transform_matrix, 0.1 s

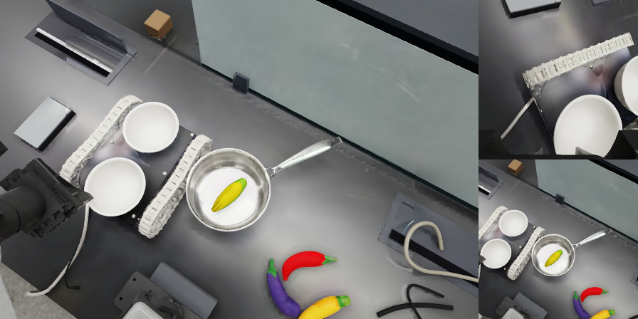R 84 237 139, 42 27 -87, 88 -36 31, 40. Camera 162 -48 668, 28 16 -95, 54 -84 2
matrix: 0.227 0.878 0.420 0.084 0.892 -0.361 0.273 0.237 0.392 0.313 -0.865 0.139; gripper: 0.040

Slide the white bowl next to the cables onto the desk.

matrix: 0.233 0.881 0.411 0.092 0.902 -0.354 0.248 0.239 0.364 0.313 -0.877 0.104; gripper: 0.039
